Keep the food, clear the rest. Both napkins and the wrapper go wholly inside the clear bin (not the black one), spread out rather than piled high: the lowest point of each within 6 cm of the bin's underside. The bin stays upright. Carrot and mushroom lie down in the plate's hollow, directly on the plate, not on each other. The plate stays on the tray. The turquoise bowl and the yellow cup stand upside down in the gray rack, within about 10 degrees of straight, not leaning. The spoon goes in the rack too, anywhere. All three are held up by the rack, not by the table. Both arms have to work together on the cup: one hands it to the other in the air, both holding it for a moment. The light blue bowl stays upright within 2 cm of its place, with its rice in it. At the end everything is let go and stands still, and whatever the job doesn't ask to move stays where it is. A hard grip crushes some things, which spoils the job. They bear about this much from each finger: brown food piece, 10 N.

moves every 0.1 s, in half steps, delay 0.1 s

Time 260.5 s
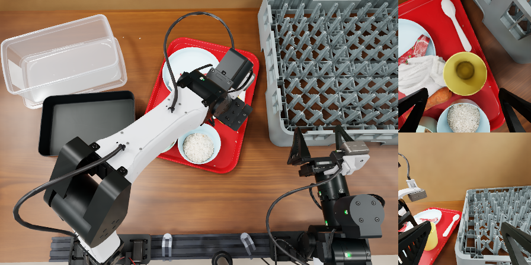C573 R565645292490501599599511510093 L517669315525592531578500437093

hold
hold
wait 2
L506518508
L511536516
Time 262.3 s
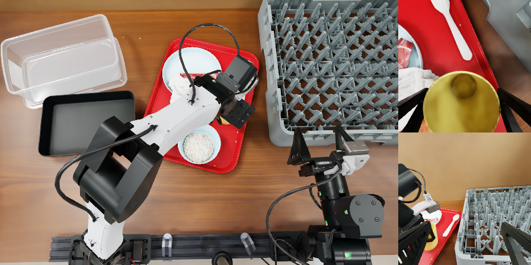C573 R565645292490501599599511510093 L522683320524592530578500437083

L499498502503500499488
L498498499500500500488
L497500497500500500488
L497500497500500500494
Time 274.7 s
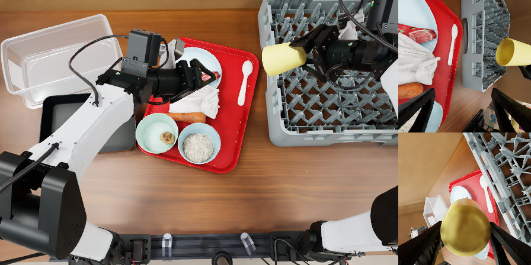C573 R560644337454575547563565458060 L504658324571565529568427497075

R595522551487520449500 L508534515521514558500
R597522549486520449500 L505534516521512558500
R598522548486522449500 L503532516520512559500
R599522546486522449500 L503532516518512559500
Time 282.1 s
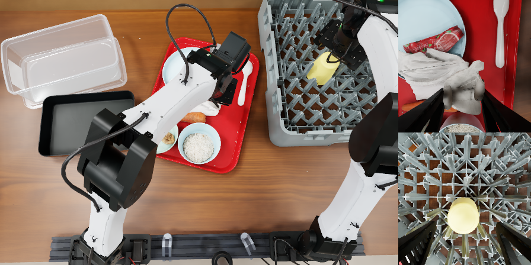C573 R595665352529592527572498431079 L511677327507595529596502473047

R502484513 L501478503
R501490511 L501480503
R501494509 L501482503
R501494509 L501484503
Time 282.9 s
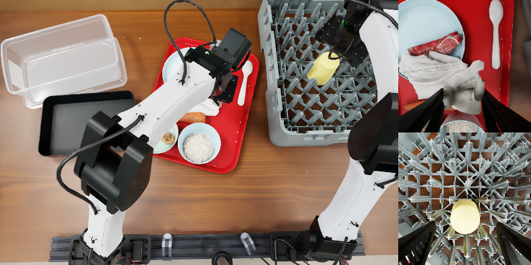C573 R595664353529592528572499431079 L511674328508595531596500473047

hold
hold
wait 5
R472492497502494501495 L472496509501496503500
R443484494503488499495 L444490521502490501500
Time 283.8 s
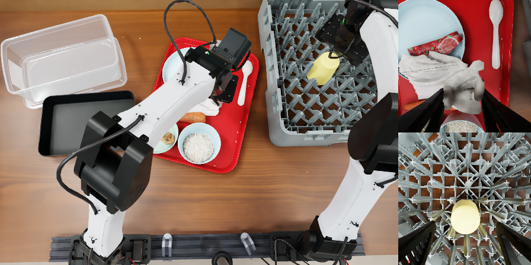C573 R595663354529592528572499431078 L511674328508595531596500473047

R422476489503484499492 L421482528504486501500
R418474485503484499492 L411480533504484501500
R436468485504488499492 L413482532504484501500
R458462482505492497492 L416486529503486503500
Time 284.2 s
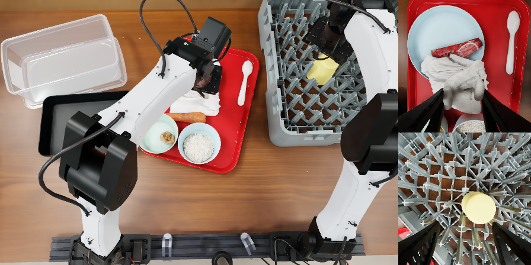C573 R584665354526592529578498438067 L498670334506594534598500482047

R465460480507494498492 L415490526501486503500
R465462480505496497492 L415490526501486503500
R458462480505494497492 L415488526501486503500
R458464482507494498492 L415486526501486503500
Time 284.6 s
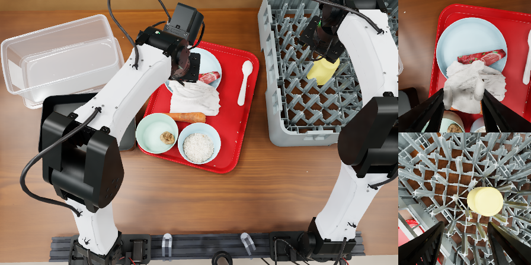C573 R579664353525592529580497440055 L484667339503593537600501491047

R461462483509496499492 L417482527502486501500
R462460481509496499492 L418476532504486499500
R461462483509496499492 L420468537506486500500
R461466483507496498492 L422464539508488501500
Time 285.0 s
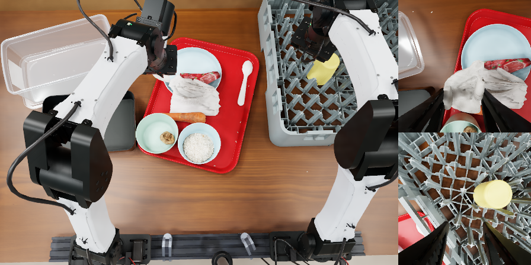C573 R573662353523592531583498444043 L470665343498593536600502500045

R461468483507496498492 L423466540508488501506
R464468482507496498492 L422474537506488500506
R465468480507496498492 L422480537504486499500
R465466480507496498494 L422486537503486499506
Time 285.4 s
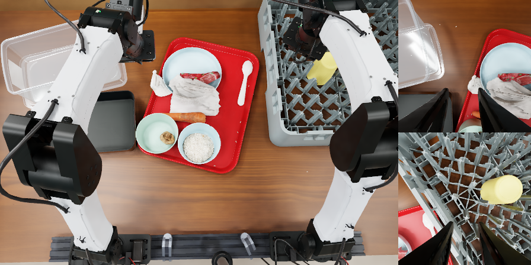C573 R568662352522592532585498447031 L457658349495591542600501508039

R465466480508496496500 L422496539500486500500
R465468480508496496500 L421510541498486499506
R465470478507498498500 L420522539496486501500
R466470480507498498500 L420526539496486499506
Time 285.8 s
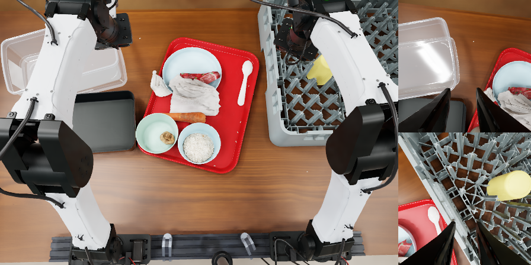C573 R562662351521592533587498451029 L443652354492589545598501517034

R466470480507498498500 L419528540496486499500
R466470480507496498500 L419530540496486499506
R465470480509496499500 L420548539496488499500
R465472480507496498500 L423564535496488499506
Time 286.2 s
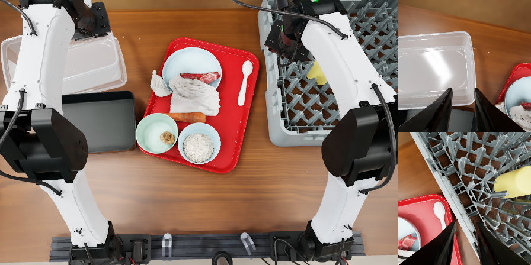C573 R557662351519592534589498454029 L430652360488588546597500526029

R466470480509496497500 L427574535496488499500
R468474483509496497500 L448590529492492497506
R470480484509496497500 L467606523491494497500
R472484484509496499500 L479616518491496497506
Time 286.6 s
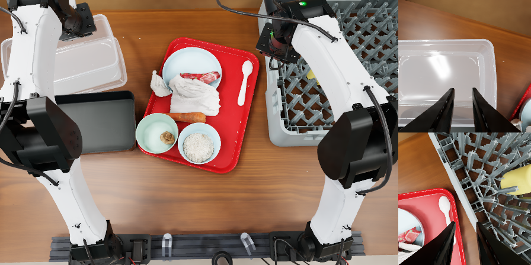C573 R551663350518592535591498458029 L420659364485587546595500531024

R472484482509496499500 L490632505484498497500
R472484482509494499500 L494648494480498496506
R470482484509494499500 L495654490479498495500
R480476485509496499500 L496622488480498496506
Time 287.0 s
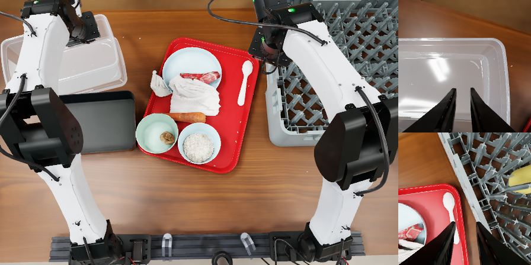C573 R547665349517592536592498461029 L419672366485588545595500532019

R477482486509494499500 L496616488482498496500
R473492485509492499500 L494614492487498496506
R472504482509488499500 L495602490486498497500
R475510481507486498500 L496592482484498497506
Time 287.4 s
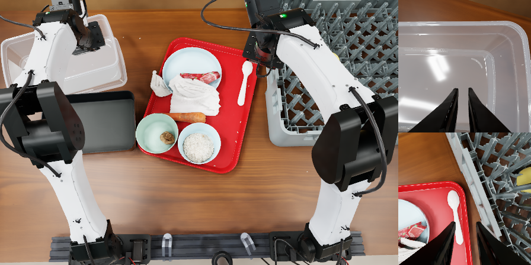C573 R543669349516591538593499464029 L419681366485589543595500532014

R481514481507486498500 L497570484486498497540
R480514483507486498500 L496558488489498496540
R481510481506486500500 L495526496489498496526
R483506482506486500500 L492498504489498496508
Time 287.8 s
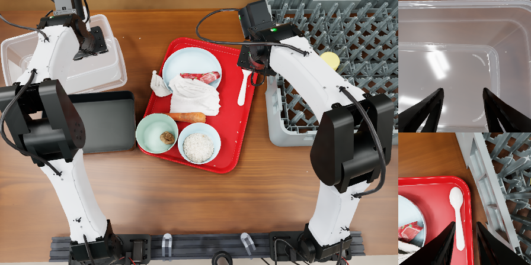C573 R541676348514591540595498470029 L419684365486591540595501532057

R487504483504488499500 L490468516
R486504485504488499500 L492440525506498500500
R485504487506488502500 L494440519506500500500
R487508483504488501500 L496456507502500501500
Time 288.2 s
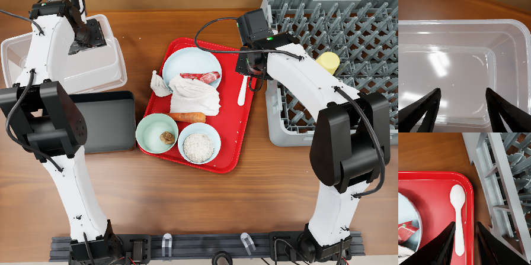C573 R540680349513590541597498474029 L419675366487592538595501532060

R489502482502492501500 L495472509
R491498484504492501500 L496480507
R489498488504494501500 L496482505502500501500
R491500484502494501500 L495480509
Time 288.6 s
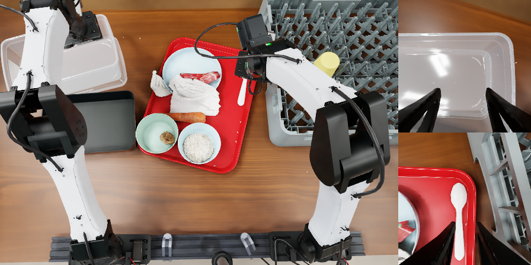C573 R540683348512590542597498477029 L418669367486591539595501532060

R490498486504494501500 L496486505
R491500484502494501500 L496482507
R493500483502494501500 L496486505
R492500487 L497490508
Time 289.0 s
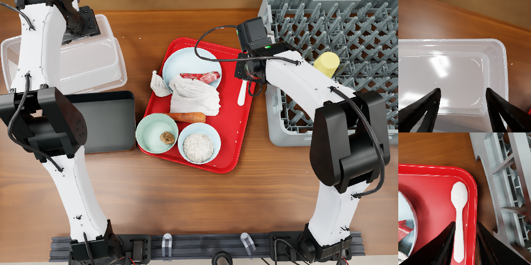C573 R540684348511590543598499478029 L418664367486590541595500532060

R492502485 L496496505
R492500485 L497504508
R492498485 L498516506
R492496485 L498522506
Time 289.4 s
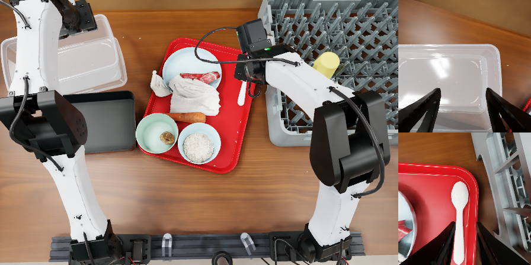C573 R540685348511590543598499479029 L418660367486590542595500532060

R492496485 L497524503
R492496485 L497524503
R492496485 L497522503
R493490489 L497522503
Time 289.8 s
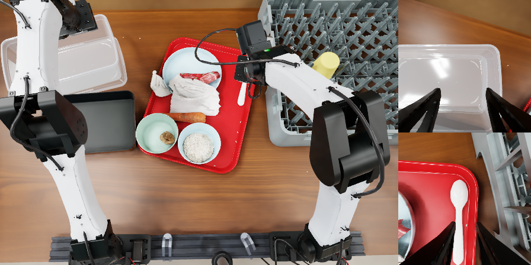C573 R540687347511590542598498479029 L418661367486590541595500532060

R493482496 L499518504
R496478501 L497512501
R497482503
R499492502
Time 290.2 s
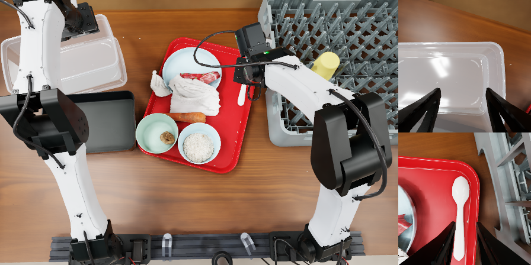C573 R539684346510590543598499480029 L418664367486591540595501532060

hold
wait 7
R496508507 L526498485497504495495
R489516513 L553498469493510489495
R485520520500502500500 L575496451489516484494
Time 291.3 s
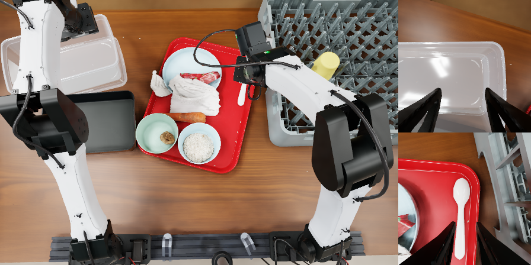C573 R538684346510589544598499480029 L419667366488592537595500531056

R487522519 L563476462496514486495
R492538516 L576458462500516487500
R498552512 L582458456499518485500
R503566505496504499500 L591464448493520483500
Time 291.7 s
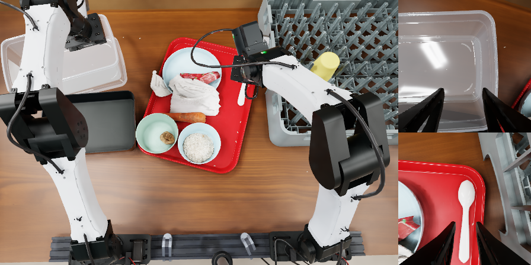C573 R536685349508588547598501481029 L428668360497595532597494525051

R506566496492504497500 L573470459496516486500
R508570488489504496500 L573474457494516485500
R508570488489504496500 L576476449493518483500
R508572490489504496500 L589474443491520482500
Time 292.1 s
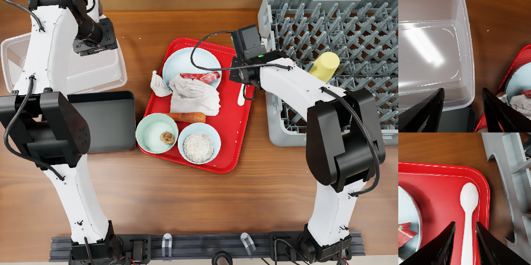C573 R536689350508588548598502481029 L438667354506596527598488519051

R510566489489504496500 L572472455496516486500
R510564489489504496500 L574474455497516484500
R508560488491504497500 L577480448493518483500
R508562490491504497500 L587484441490520480500
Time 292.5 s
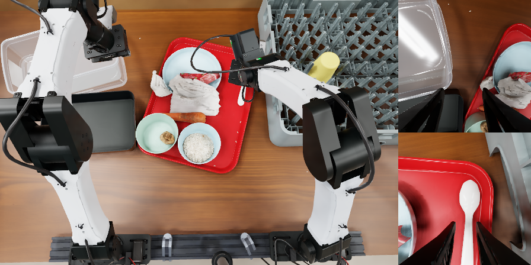C573 R536692350508588547598502481029 L448667348515596521598482512051

R511558487491504497500 L573482453492516485500
R511552487491504497500 L571490452493516483500
R510544489491504497500 L573498446491518482500
R508538490491504497500 L582504439490520480500
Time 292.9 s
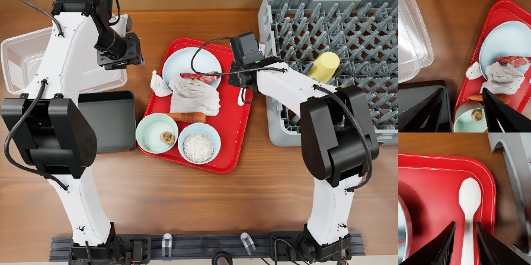C573 R536694350508588547598501481029 L457669341524596513597475506051

R507538492491504497500 L568496455495518484500
R507536492491504497500 L567502457496518482500
R508534494491504497500 L567510457496518482500
R506532494491504497500 L575522447492520480500
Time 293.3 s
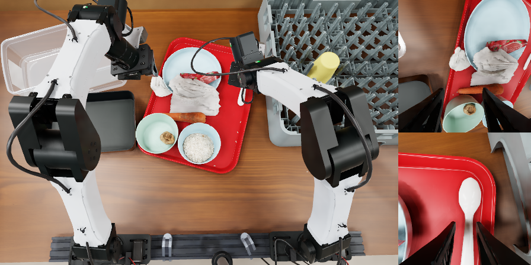C573 R536694349508588547598501481029 L466674336532594505595468500051

R506532496492504497500 L561510455493516483500
R505530497492504497495 L561512457493516483500
R504530499494504498495 L561522457494518481500
R504530499494504498494 L570538448490520480500
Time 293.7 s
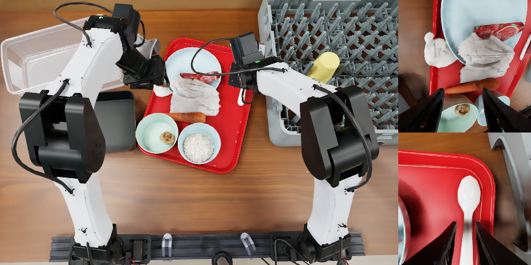C573 R536694349508588546598501481025 L475679331539592499592461494051

R506530500492504497494 L558528454489516484500
R504524499494504498494 L539514467491510489500
R503510503498504499494 L520508477494506492500
R502502507503504499494 L513510479493504496500
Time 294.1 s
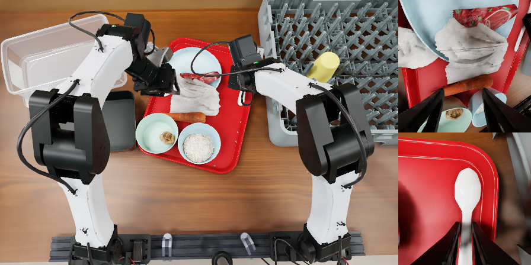C573 R536698348509590543598499480016 L480681328545589495589455490051

R503502505501502498494 L511512479495504496500
R503502503501502498495 L511512480495504496500
R504502501501500498495 L510508484
R503502499500500500495 L509500492
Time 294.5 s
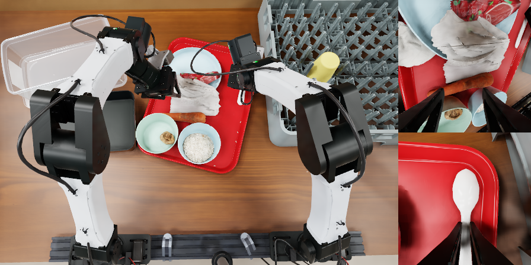C573 R536698349510590543598499479012 L481682326546589493588454490051

R503502499500500500495 L506500494
R500478506500500500507 L501500496
R498458512
R496444520
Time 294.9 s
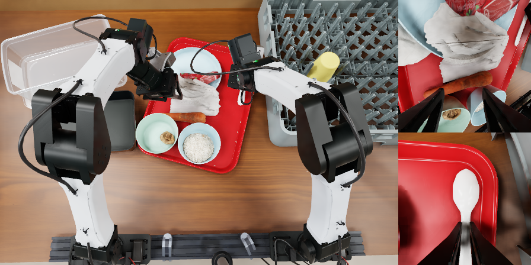C573 R536697348511590541598498479012 L482682325546588492588453489051

R494440523
R496446520
R496460513
R496460511
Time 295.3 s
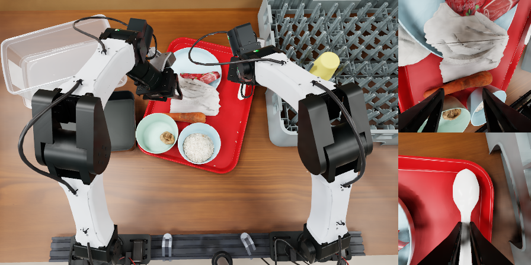C573 R536691351511590542598498479012 L482682325546588492588453489051

R497460508
R497458508
R497454508506500502500
R497452508506500502500
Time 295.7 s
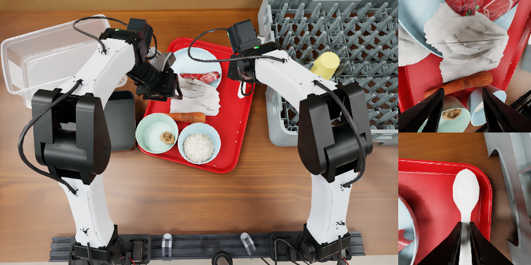C573 R536690351511591541598497479012 L482682325546588492588453489051

R499448510508500503500
R499450510508500503500
R497454509508500503500
R497456509509500503500
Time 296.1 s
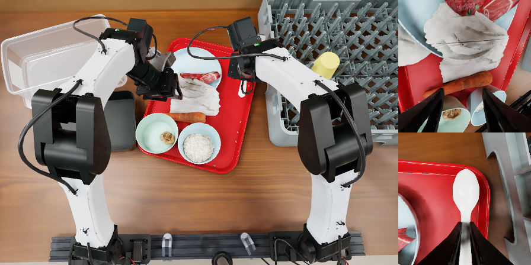C573 R536689351512591540598496479012 L482682325546588492588453489051

R497458509509500503500
R497460508509500503500
R497460508509500505500
R497462508507500504500
R497464508507500504500
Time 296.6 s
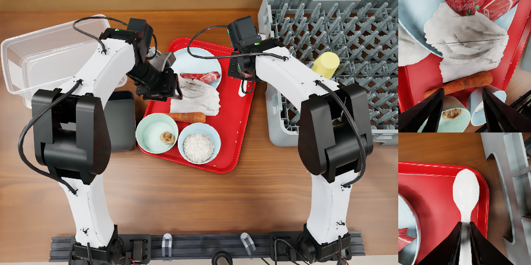C573 R536687351512591541598497479012 L482682325546588492588453489051

R496472505505498504500
R497484503
R498496499
hold
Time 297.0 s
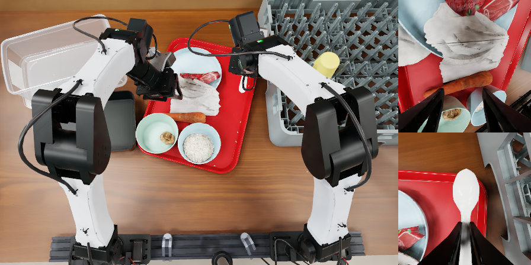C573 R535683352511589544598499479012 L482682325546588492588453489051

R497504497
R499504497
R499504497
hold
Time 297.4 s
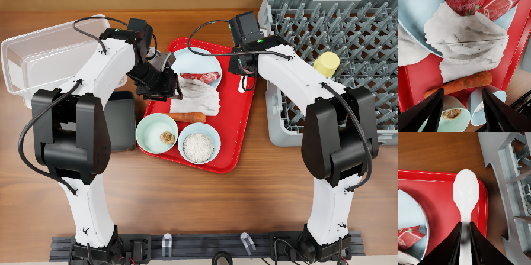C573 R535683352510590543598499479012 L482682325546588492588453489051

hold
hold
R508474494496498499500 L496498505504508506526
R518446491494496500500 L493496508509516509526
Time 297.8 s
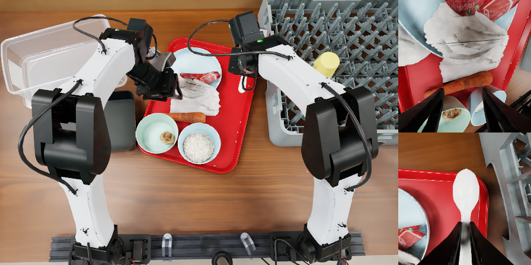C573 R535684351510591541598498480012 L482682325546588492588453489065

R522416497497496503500 L489496515515522513512
R518422510504498506500 L491496514511518510500
R518422510504496506500 L489500513511520512500
R520428498497494503500 L489502515513524513500
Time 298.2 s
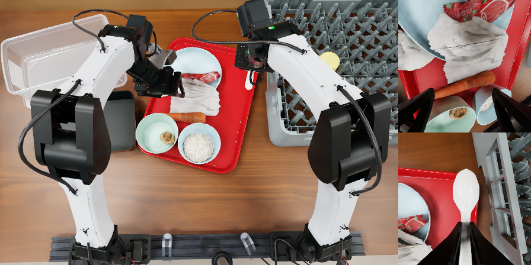C573 R538672350509592539598498482012 L480681327542590493588457479077

R523424495493494502500 L488504517514528515500
R518438504 L490510511510522514500
R519434506503496505500 L490514511510522514500
R525434496497494503500 L488516511509524516500
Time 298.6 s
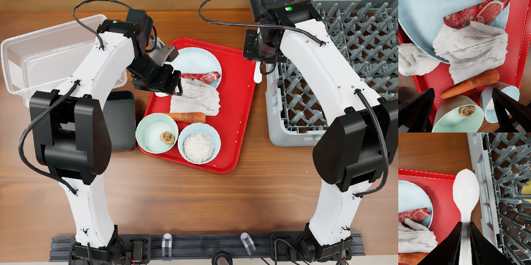C573 R541661348507593535599498484012 L479679328538593496587463466077

R532422494494492504500 L487512515511526516500
R522442503499494504500 L489514513508520513500
R530456499497494503500 L490516511508522515500
R543468485489492501500 L488516511507524517500
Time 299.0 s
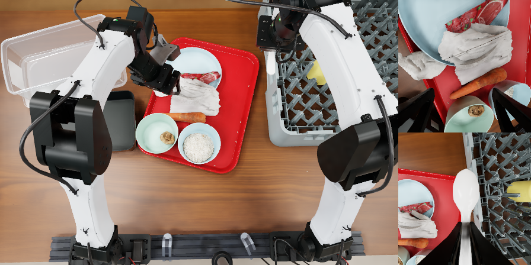C573 R546649346506594532599498487012 L477679330533595499584470455077

R556462483489492503500 L487516515511528518500
R542478495495494503500 L490518511506522515500
R545496492493492502500 L488520511506522515500
R556506479489492501500 L489518513509524516500
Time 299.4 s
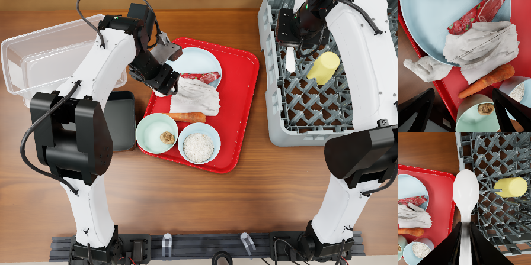C573 R555642343504596529599499489012 L476677332527596501580478444077

R570500467487490500500 L487520515509526518500
R556500472489492501500 L490520511506520515500
R553516469487490500500 L489518513508522515500
R553536467481490500500 L488516517511524516500
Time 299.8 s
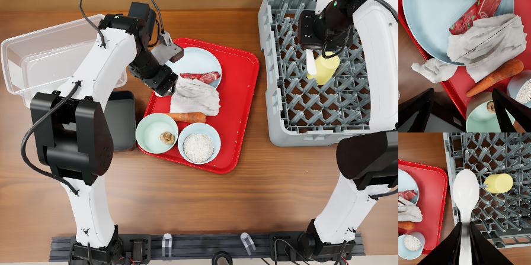C573 R565640339504597525600498492012 L474678333522597503574485435077

R566548461477488501500 L487514521513526517500
R549540472481492500500 L489514513508520513500
R530556479478490501500 L488512511508522515500
R515576482475490504500 L489510513511524516500
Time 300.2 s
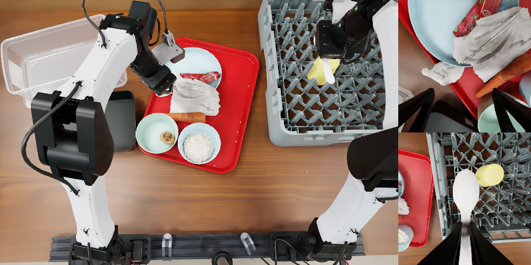C573 R575644335504598518600497495012 L472678335518598507567493426077

R513600479467488504500 L486510516513526517500
R511616485467492504500 L485508512513530519500
R509632492469494504500 L482508509513532519500
R504634495469496504500 L483506507513530519500
